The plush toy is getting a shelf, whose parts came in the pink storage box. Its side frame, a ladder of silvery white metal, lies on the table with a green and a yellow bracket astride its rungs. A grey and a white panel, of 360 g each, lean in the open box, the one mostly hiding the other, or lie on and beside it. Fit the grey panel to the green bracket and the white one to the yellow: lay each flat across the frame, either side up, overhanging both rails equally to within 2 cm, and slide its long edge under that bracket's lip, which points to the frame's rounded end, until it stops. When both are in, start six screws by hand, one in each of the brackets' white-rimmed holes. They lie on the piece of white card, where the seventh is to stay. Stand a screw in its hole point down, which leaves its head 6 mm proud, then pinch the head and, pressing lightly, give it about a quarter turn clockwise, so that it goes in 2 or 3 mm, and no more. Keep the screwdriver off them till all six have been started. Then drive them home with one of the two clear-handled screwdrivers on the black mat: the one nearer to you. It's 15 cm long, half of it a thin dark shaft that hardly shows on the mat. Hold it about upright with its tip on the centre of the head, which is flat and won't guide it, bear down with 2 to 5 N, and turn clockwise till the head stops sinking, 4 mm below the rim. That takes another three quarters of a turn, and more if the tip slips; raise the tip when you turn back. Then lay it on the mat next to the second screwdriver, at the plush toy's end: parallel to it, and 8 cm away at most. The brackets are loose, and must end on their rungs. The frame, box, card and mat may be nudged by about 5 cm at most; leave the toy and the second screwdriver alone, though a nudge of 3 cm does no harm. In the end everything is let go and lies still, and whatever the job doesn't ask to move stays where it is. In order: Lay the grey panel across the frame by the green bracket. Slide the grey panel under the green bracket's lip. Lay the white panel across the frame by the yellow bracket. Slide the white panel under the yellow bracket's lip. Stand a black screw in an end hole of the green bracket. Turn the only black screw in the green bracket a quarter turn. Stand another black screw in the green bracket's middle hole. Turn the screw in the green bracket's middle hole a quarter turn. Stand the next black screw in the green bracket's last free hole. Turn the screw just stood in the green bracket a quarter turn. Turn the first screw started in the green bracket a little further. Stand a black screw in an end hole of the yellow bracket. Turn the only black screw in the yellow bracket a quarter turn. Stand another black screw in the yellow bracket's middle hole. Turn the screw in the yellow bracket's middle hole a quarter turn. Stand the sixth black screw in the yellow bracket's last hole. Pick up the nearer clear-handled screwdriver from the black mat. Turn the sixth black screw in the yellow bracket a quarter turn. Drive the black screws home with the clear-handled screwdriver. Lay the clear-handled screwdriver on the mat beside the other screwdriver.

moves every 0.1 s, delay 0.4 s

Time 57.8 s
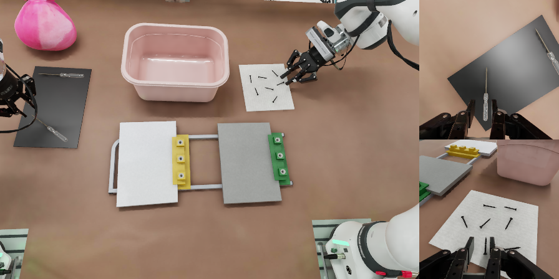C568 R590710393434567467456501590026e633587323 L391690341500600500557500582027e368547253

R500499497
R500500496
R500500496
R501500496
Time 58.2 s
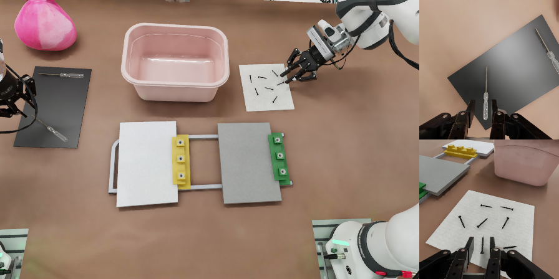C568 R590710394433567468457500590026e634587322 L391689340500600500557500582027e368547252

R501499497
R501499497
R501498498
R501498498
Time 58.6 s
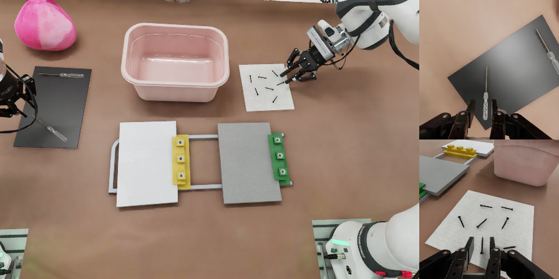C568 R590710394432567468458500591026e634587322 L391689340500600500557500582027e368547252

R501498499
hold
hold
hold
